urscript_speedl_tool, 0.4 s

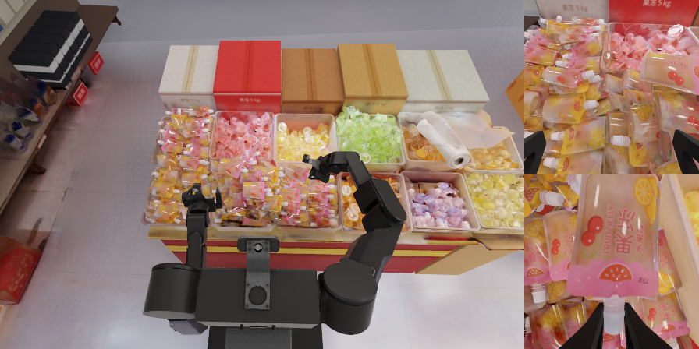R 184 1156 657, -47 87 14, 28 0 96, 16. L -249 1083 557, 0 37 93, 100 -1 1, 99. Camera 1404, -2 87 50, 100 2 0

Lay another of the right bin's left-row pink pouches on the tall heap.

speedl(in_tool([0.031, -0.002, -0.031, 0.00, 0.08, 0.01]), a=5) # right
rq_move(255) # right
speedl(in_tool([0.000, 0.000, 0.000, 0.00, 0.00, 0.00]), a=5) # left
rq_move(2) # left
